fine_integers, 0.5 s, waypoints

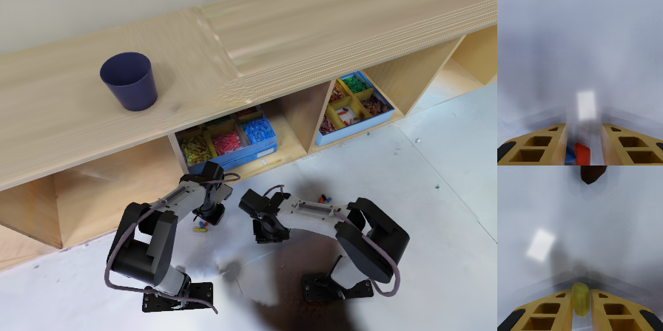R 154 -43 16, 0 4 -100, 1 -100 -4, 10. L 239 136 14, 6 -3 -100, -57 -82 0, 22. Camera -99 31 913, 50 -3 -86, -6 -100 0
15414,-4327,1578,-31046,-217,10,1026,23948,13588,1364,29846,-9258,994,2192

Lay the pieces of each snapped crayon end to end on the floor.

15363,-4388,1409,-31127,-135,133,0,22994,14276,1349,30102,-9344,257,2290
